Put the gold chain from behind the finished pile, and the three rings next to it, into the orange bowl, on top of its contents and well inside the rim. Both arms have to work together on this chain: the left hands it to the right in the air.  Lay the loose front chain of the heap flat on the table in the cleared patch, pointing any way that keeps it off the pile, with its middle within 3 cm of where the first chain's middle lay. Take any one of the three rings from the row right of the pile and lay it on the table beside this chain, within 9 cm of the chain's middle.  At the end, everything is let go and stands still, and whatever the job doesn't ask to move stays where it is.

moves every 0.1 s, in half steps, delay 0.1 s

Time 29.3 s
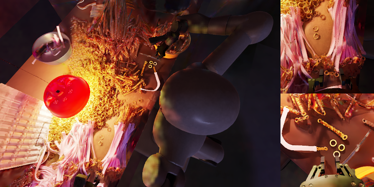C570 R531716398459590485467500594023e617617370 L438712210513582556598499479035e499623157

R445506445498492504500
R448508445498492501500
R445506445499492503500
R446504444499492503500
R448504443499492503500
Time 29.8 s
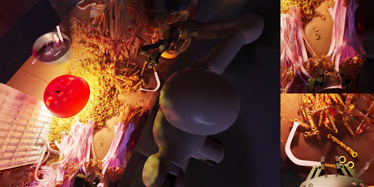C570 R518718385459589482462501592023e614623375 L438712210513582556598499479035e499623157

R448504443499494503500
R450506442498494504500
R449504440498494504500
R450504442
R451504439
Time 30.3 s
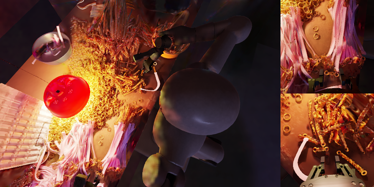C570 R506720372458589481459500591023e608632382 L438712210513582556598499479035e499623157

R451504439
R452502438498496504500
R452500438
R454502437499500503500
R455500434499500506500
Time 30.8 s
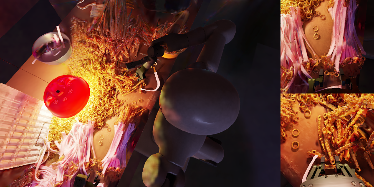C570 R496722359457588481459500591023e600642387 L438712210513582556598499479035e499623157

R456500433499500506500
R458502436499502503500
R459500434498502504500
R461498433498504504500
R464500430498504504500
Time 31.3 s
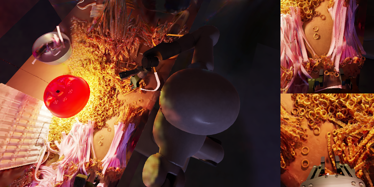C570 R485723343454587483464499593023e585656390 L438712210513582556598499479035e499623157

R465502428498504504500
R466502429497506502500
R468500428497508502500
R470502429498510504500
R469502427498510504500
